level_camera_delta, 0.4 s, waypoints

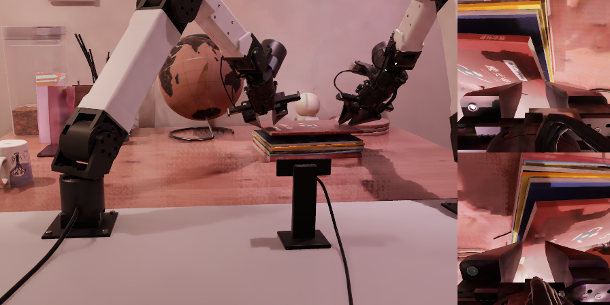R 296 222 1238, -44 71 56, -89 -24 -40, 30. L 92 218 1200, 15 69 71, -98 21 1, 30. Camera 296, 0 24 97, 100 0 0

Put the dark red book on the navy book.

R472492506511490510499 L530498502505508489499
